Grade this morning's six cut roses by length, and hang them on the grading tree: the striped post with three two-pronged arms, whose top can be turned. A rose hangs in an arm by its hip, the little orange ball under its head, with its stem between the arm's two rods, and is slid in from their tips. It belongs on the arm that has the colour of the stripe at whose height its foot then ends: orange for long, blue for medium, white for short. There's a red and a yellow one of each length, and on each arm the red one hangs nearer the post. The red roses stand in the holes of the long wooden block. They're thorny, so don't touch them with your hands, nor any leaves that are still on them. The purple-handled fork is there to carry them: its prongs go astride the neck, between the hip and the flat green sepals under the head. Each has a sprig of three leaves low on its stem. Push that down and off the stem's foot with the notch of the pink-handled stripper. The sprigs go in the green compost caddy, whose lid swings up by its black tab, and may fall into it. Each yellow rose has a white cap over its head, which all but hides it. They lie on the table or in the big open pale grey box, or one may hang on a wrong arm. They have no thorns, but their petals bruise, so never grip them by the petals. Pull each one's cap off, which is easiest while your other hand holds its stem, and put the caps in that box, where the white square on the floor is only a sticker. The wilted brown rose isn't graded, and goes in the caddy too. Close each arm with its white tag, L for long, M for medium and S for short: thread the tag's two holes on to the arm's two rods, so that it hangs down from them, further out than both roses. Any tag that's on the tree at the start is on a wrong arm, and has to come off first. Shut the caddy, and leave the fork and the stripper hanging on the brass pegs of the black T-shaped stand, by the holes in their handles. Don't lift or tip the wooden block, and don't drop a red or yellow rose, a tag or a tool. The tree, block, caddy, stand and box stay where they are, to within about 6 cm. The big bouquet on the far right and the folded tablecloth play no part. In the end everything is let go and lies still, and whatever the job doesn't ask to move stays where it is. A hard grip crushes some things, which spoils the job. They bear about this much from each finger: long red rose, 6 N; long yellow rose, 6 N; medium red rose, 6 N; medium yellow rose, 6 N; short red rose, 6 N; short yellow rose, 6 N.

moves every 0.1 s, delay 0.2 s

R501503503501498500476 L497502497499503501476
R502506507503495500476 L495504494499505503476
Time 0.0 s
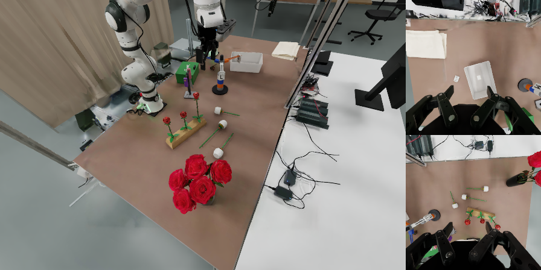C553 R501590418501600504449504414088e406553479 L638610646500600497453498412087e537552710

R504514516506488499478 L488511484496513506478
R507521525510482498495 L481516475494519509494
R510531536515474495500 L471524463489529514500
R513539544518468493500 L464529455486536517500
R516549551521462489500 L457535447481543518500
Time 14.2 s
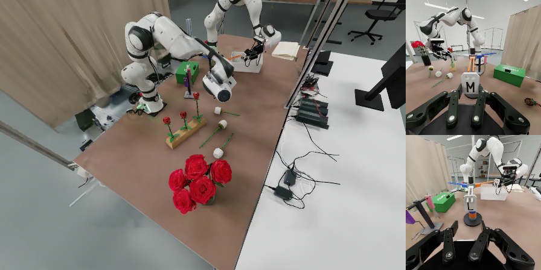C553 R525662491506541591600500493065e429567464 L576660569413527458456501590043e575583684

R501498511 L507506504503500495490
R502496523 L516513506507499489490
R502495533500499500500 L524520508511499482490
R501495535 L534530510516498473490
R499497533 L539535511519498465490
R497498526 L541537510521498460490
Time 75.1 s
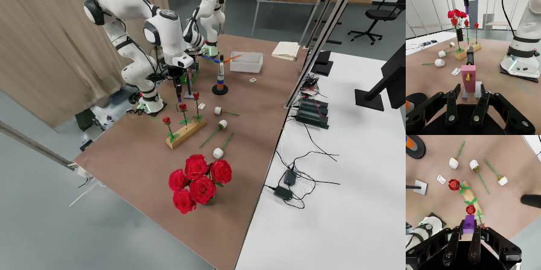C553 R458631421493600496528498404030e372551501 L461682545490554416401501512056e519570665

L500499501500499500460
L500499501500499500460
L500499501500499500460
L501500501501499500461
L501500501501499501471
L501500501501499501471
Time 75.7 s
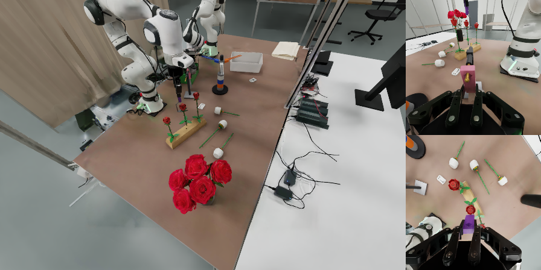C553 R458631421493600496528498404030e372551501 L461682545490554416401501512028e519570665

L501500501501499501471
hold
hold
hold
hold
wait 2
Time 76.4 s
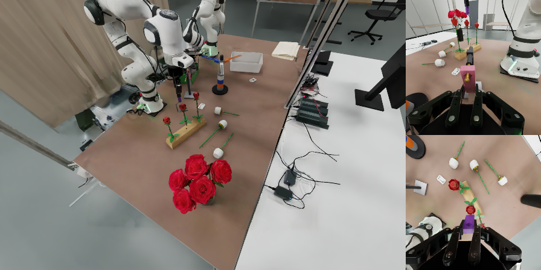C553 R458631421493600496527498404030e372551501 L461682545491554416401501511028e518570665

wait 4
L502499502
L502499504
L502498505
L502498506
L502498506
L502498506
L502498506
L502498506
L502498506
L502497505
L501497503
L501497502
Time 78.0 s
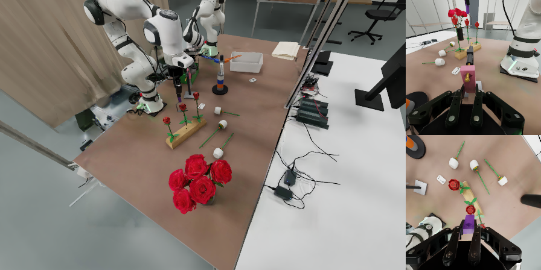C553 R458631421493600496527498404030e372551501 L461682546491555417401500511028e519570665

hold
hold
hold
hold
hold
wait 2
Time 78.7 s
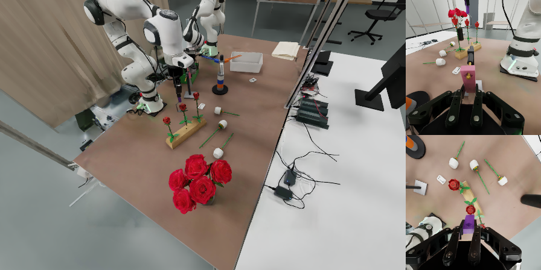C553 R458631421493600496527498404030e372551501 L462682547491555417401501511028e519569666

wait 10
L499500500
L498499502
L499499506
L499499509
L500499512
L501499514
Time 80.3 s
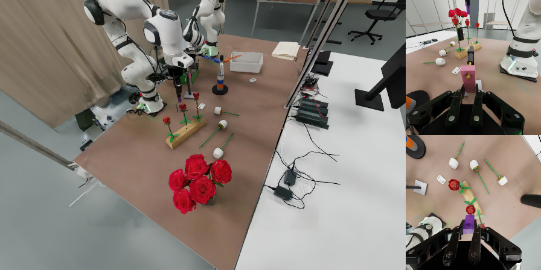C553 R458631421493600496527498404030e372551501 L461682548491555417401500511028e519569667

L502499515
L502499516
L502499516
L502499516
L502499515
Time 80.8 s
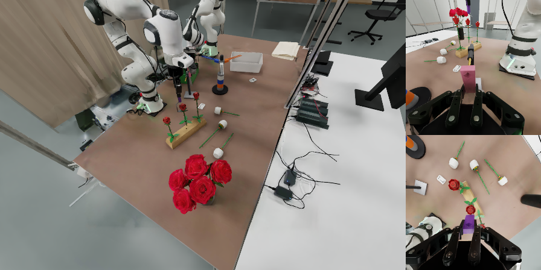C553 R458631421493600496527498404030e372551501 L462682552491555417401499510028e518567669

L502498514
L501497509
L500496505498502499490
L499496502498502499490
L499496500498502499490
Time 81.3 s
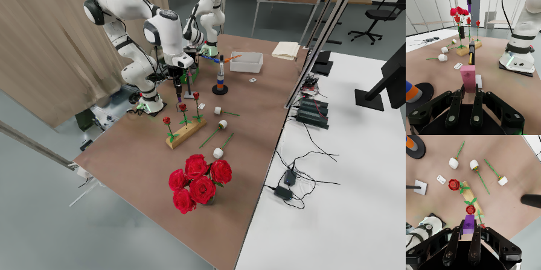C553 R458631421493600496527498404030e372551501 L463682557492556417400500510028e518565672

L498497499
L498497499
L498497499
L498497500
L498497500
L498498500
L499498500
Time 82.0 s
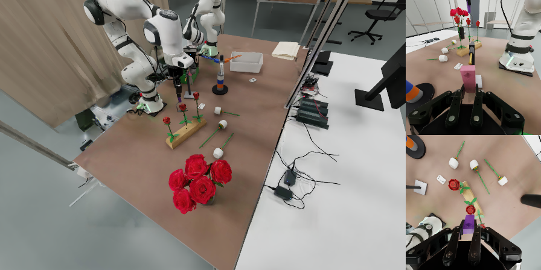C553 R458631421493600496528498404030e372551501 L463682558492555417401500510028e518564672

L499498500
L499498500
L499498500
L499498500
L499498500
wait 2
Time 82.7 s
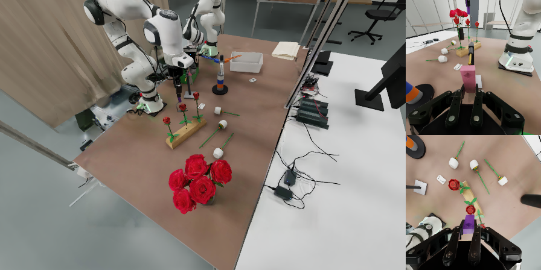C553 R458631421493600496528498404030e372551501 L462682558491555417401501511028e518564672

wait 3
L503499502501497501490
L507499504502494502490
L516497510505485503490
L525496515507477505490
L537494523511470506490
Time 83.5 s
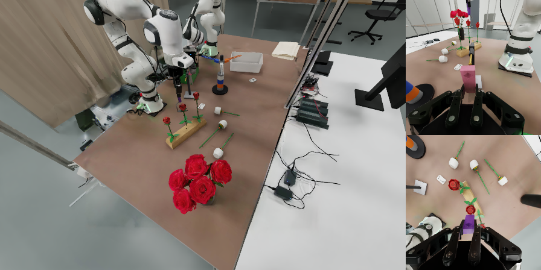C553 R458631421493600496528498404030e372551501 L463681558492555417400499508028e518564674

L544493529513465506490
L550494534516462507490
L553495537517461509490
L553498540519462511490
L553500541520462514490
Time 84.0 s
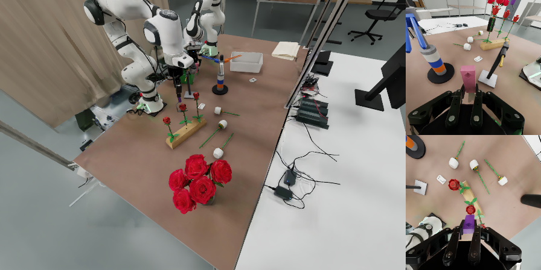C553 R458631421493600496528498404030e372551501 L478680566520568429407490464028e517559681

L548502542521464517490
L541503541521466519490
L531502538519471520490
L522500535518474521490
L513497532517476524490
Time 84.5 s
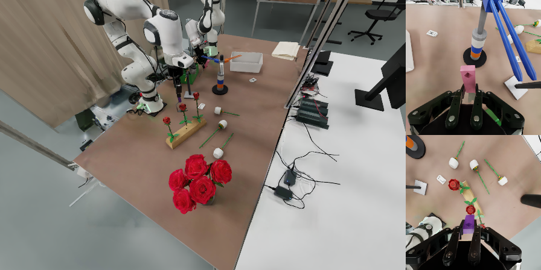C553 R458631421493600496528498404030e372551501 L498681583533588465442490419028e517554692

L507493530516477527490
L500486526514479531490
L495481522513481534490
L490470516510483537490
L486460510507485540490
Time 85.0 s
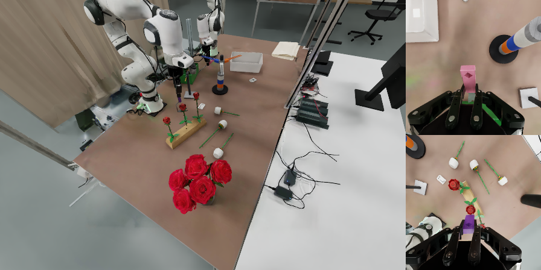C553 R458631421493600496528498404030e372551501 L504681597509600496478498403028e517552699

L484453502502489538490
L483448494499492535490
L484450489496495529490
L485454486495497524490
L488463485494499519490
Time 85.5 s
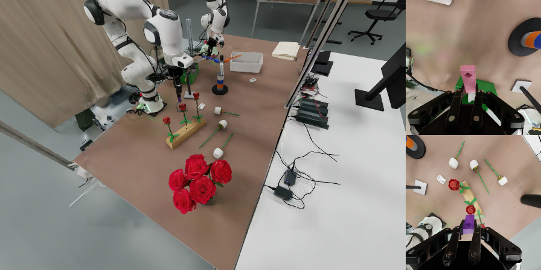C553 R458631421493600496528498404030e372551501 L502670605466594505499505400028e517550707

L490470484494501515490
L492477484494502511490
L493482483494502508490
L494484482494502507490
L494485483494502507490
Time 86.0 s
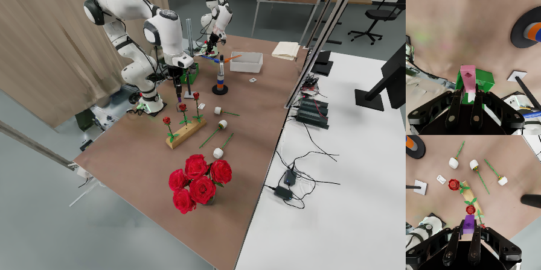C553 R458631421493600496528498404030e372551501 L500662606452588503502505400028e517550710

L494485483494502507490
L494485483494502507490
L495486483494502507490
L495486483494502506490
L497488486495502505490
L496490488496502505490
L496491488496502505490
L496492489496501504490
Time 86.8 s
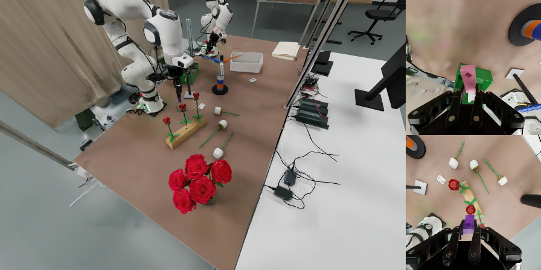C553 R458631421493600496528498404030e372551501 L499660604450587502502503400028e517550710

L497492488496501504490
L497492488496501504490
L497492489496501504490
L497492489496501504490
L497492489496501504490
L497492489496501504490
L497492489496501504490
L498494490497501503490
L499496493498501502490
L498499496
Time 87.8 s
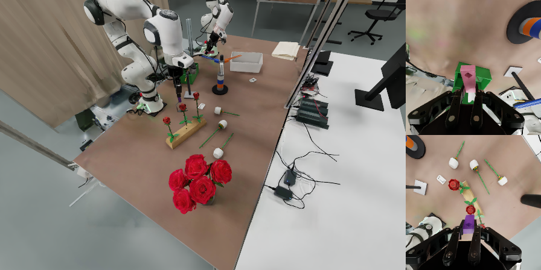C553 R458631421493600496528498404030e372551501 L498659603448586500501501400028e517550710

L498500497
L498501498
L498501498
R498501505500501500490 L500501502500501498490
R496502511500503500490 L503501507500501496490
R494503528500506500490 L510502518501501489490
R491505544501509500490 L516502530501501482490
R490503563501511499490 L519503537501500478490
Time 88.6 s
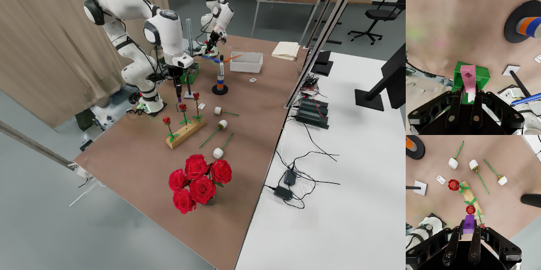C553 R459631422493600496526498403030e371551502 L499658602448586499501499400028e516550711

R491500576501512498490 L519503539501499477490
R495495582501513497490 L517503532500498481490
R499493583501514497490 L516504524500498484490
R504490580501514497490 L514506514499497488490
R508489576502513498490 L512507508500498491490
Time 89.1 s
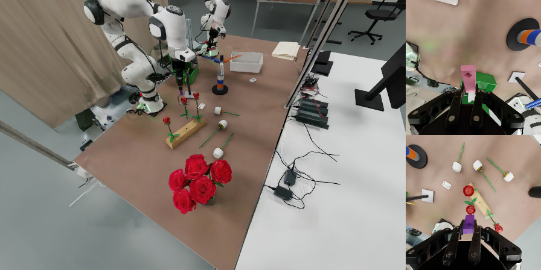C553 R460631441491600497511498401030e366553508 L503657612464593501498500400028e510549721

R513488572502513498490 L510508504500498493490
R515486569502512499490 L509507502500498494490
R518483567502512499490 L508507501500498494490
R519479567503511499490 L508506501500498494490
R520477567503511499490 L508506501500498494490
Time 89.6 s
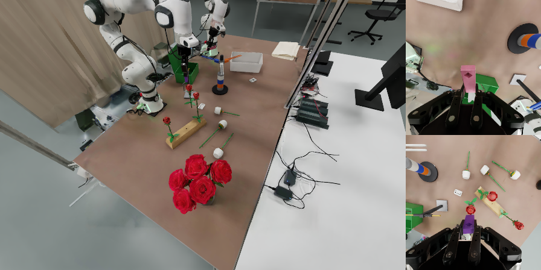C553 R467627468492600497495496400030e361556515 L504657614467595500498500400028e508550725

R520477566503511500490 L508506501500498494490
R520477566504511501490 L508506501500498494490
R520478567504510501490 L508506501500498494490
R519479567505510502490 L506505501500498495490
R517479568505509502490 L504503501500499497490
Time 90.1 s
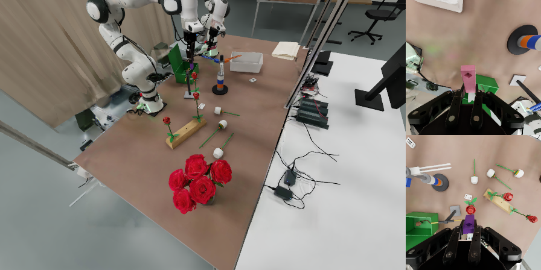C553 R476619492494600496481495402030e362557517 L505658614469595500499500400028e508550725

R514479569505509502490 L502501501
R511479570504509502490 L502500501
R505480571504508502490 L502500501
R500481571504508502490 L502500501
R494483571504507502490 L502500501
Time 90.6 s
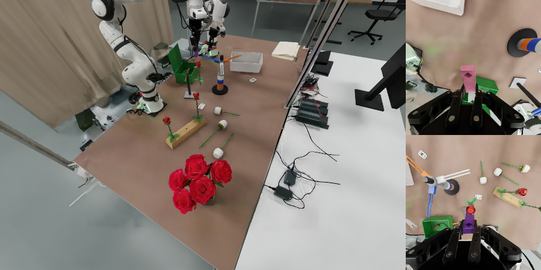C553 R482612516495600498469496405030e367555517 L505659614471596500500500400028e508550725

R490485571504507502490
R485488570504506502490
R481490570504506503490e503499499
R476492568503506503490e501500500
R472494567503505503490
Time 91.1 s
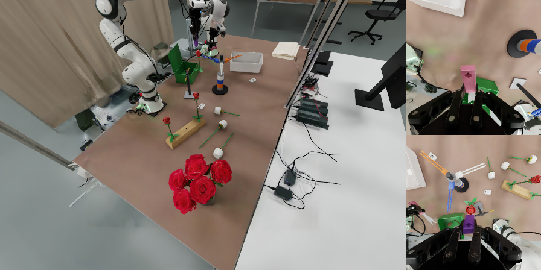C553 R481607543496600499461497408030e369555519 L506659615472596500500500400028e508550725

R468497565504505503490
R465499563503505503490
R462501560503504503490
R460503559502504503490
R457505556502504502490
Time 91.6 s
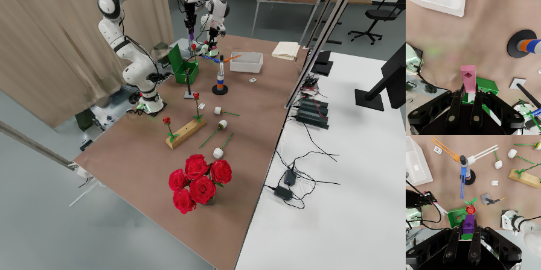C553 R472605568495600500456498410030e368556520 L506659615472596500500500400028e508550725

R455507554502504502490
R456509549501503501490
R458510545501503500490
R465509537
R472508530501503499490
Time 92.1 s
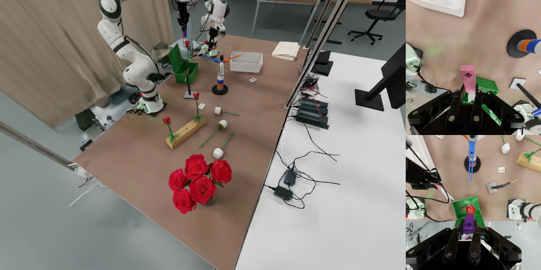C553 R456608590493600502453498412030e365558522 L506659615472596500500500400028e508550725

R481507521501503499490
R487505516501503499490
R493504510502502499490
R497502506502502499490
R499501503502502499490
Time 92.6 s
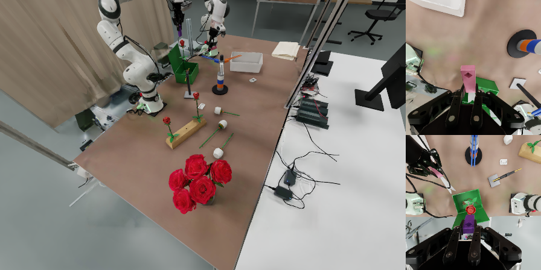C553 R447611600492600501453497412030e362559524 L506659615472596500500500400028e508550725

R500501502502502499490
R500501502502502499490
R500501502502502499490
R500501502502502499490
R500501502502502499490
hold
R501502498
R502502497
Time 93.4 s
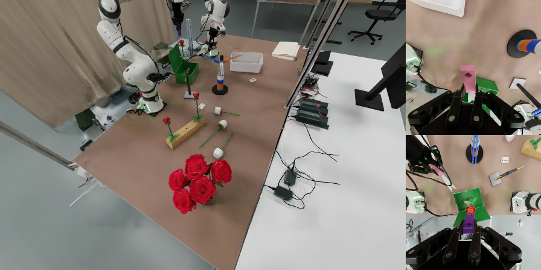C553 R446611602492600503452498412030e361560524 L506659615472596500500500400028e508550725

R502503497
R502502498
R502502498
R502501498
R502501498
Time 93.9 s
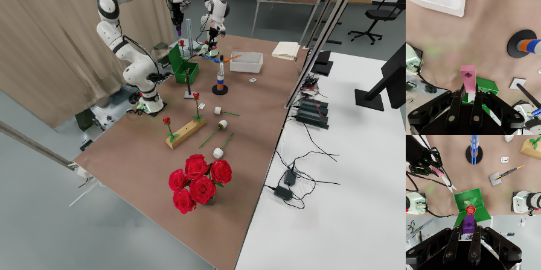C553 R446611602493600503451499413030e360561525 L506659615472596500500500400028e508550725

R502501498
R502502499
R501502499
R501502499
hold
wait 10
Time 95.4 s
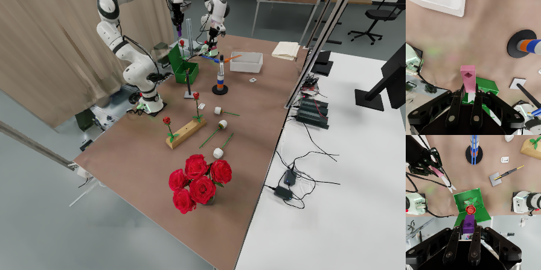C553 R446611601493600503451499413030e359561525 L506659615472596500500500400028e508550725

L496500497500500501490
L491500494500500503490
L481499486500500508490
L470499479500499513490
L460499471500499517490
L454500467500500520490
L454501465500501520490
L456501465500502520490
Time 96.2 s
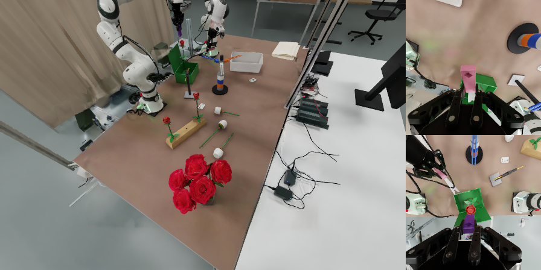C553 R446611601493600503451499413030e359561525 L500658612465594499502500400028e509550722

L460501470499502517490
L464501475499502514490
L464500482498502510490
L463500487498502507490
L464499490498501506490
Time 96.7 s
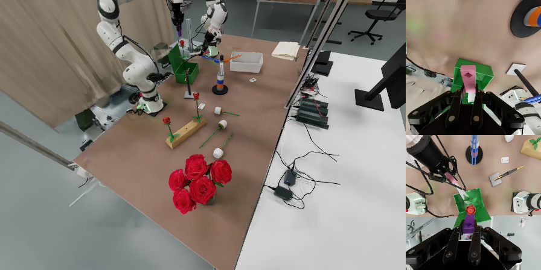C553 R446611601493600503451499413030e359561525 L488659604450587500503502400028e514550712

L466498491498501505490
L470498492499500505490
L472498492500499505490
L473498492500498505490
L472498492500498504490
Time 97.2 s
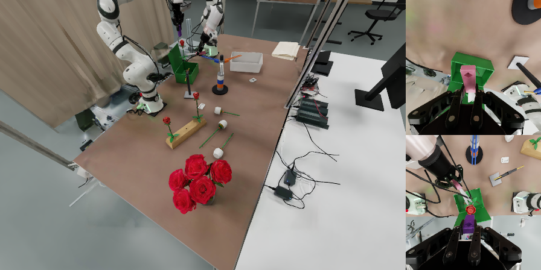C553 R446611601493600503451499413030e359561525 L479660603449586500500500400028e514550711

L474498492500498504490
L475498492500499504490
L480498492501499505490
L485498492501499505490
L488504492501498505490
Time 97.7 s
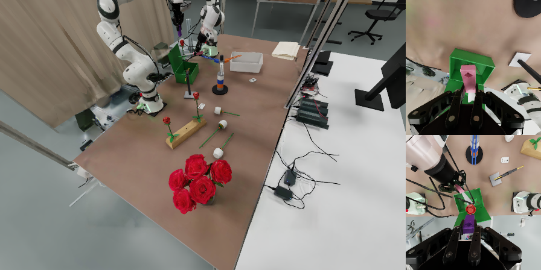C553 R446611601493600503451499413030e359561525 L473660603449586500500500400028e513550711

L489510492501498505490
L489519493500499505490
L488528494500499505490
L489534495500499505490
L490538497500500505490
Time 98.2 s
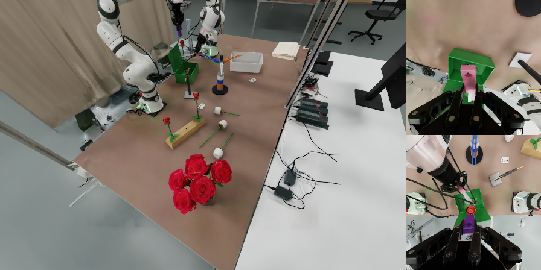C553 R446611601493600503451499413030e359561525 L472662602449586500501500400028e514550708

L491540498500501504490
L492540499499501504490
L492539499499501504490
L492539499499501504490
L492536499499501503490
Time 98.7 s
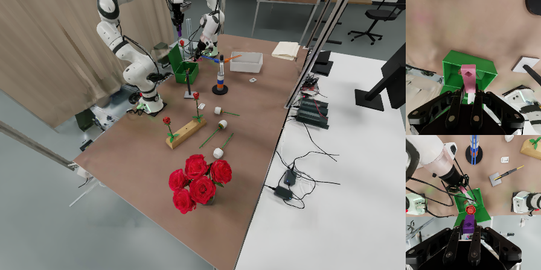C553 R446612601493600503451499413030e359561525 L471675601448586500502501400028e517552700

L492534499499501503490
L498524500499501503490
L506515500499501504490
L514507500499500503490
L521502500498500503490
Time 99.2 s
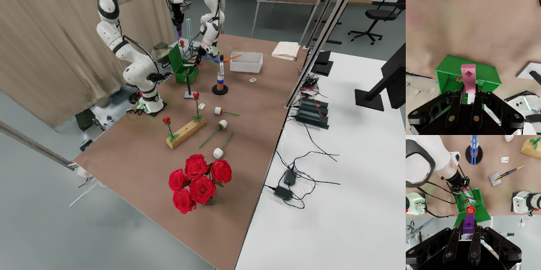C553 R446612601493600503451499413030e359561525 L472686601448585501502502400028e520554692

L525497502499500503490
L527493504499501503490
L521492506500502503490
L516490507499502503490
L508490507499502502490
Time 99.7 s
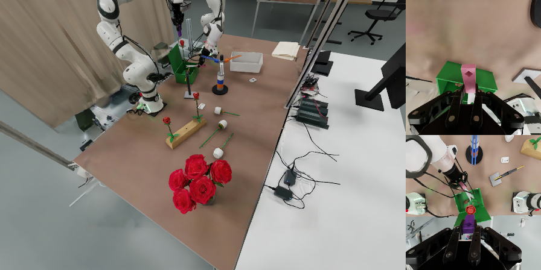C553 R446611601493600503451499413030e359561525 L480687599447585499503501400028e522554691

L503491507499503502490
L500492508499503502490
L499493508500503502490
L500493507
L500494507
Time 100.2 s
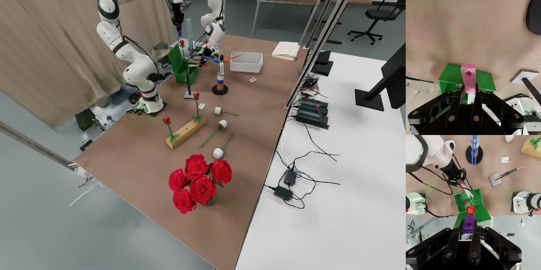C553 R446611601493600503451499413030e359561525 L483686599447585499503501400028e522554691

L500494507
L500494506
L500494506
L500494506
L500494506
L500494506
L501494505
L501495504
L500497503
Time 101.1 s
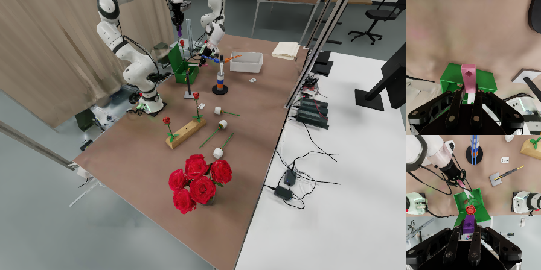C553 R446611601493600503451499413030e359561525 L483686600446584500502501400028e522554692

L499499502
L499500503
L499501503
L499501503
L499501502
L499501502
L499501502
L499501502
L499501502
L499501502
L502496503499499500490
L505491502499499499490
L512478502499499497490
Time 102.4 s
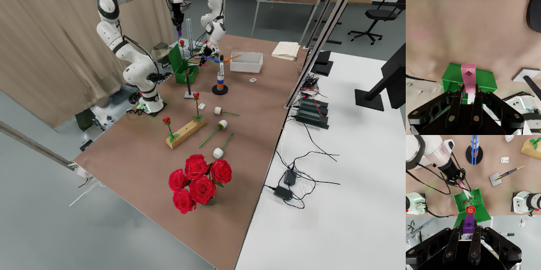C553 R446611601493600503451499413030e359561525 L484685601446584500501501400028e522553693

L519467502499499496490
L523463503500499495490
L526464503500499494490
R504499492 L527468511501499495490
R507498485 L528472517502499497490
